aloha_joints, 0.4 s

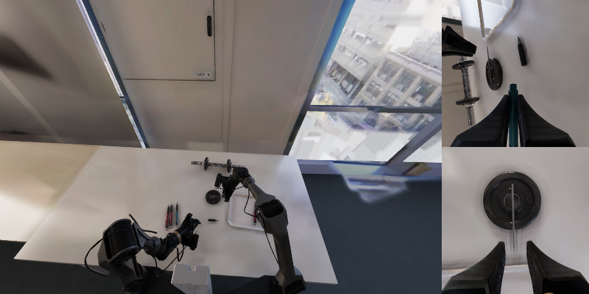R joints 25 128 -101 23 60 -68, 408 -40 63, 1 32 -95, 99 -14 -3, 26. L joints -55 94 -9 -21 -50 83, 232 96 67, 71 -44 -55, -53 18 -83, 9. Camera -100 -42 952, 71 4 -71, 6 -100 1
[-0.955, 1.649, -0.160, -0.367, -0.872, 1.447, 0.09, 0.428, 2.230, -1.760, 0.393, 1.051, -1.181, 0.26]

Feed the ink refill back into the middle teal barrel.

[-0.955, 1.649, -0.166, -0.367, -0.872, 1.447, 0.00, 0.429, 2.220, -1.740, 0.404, 1.040, -1.185, 0.26]
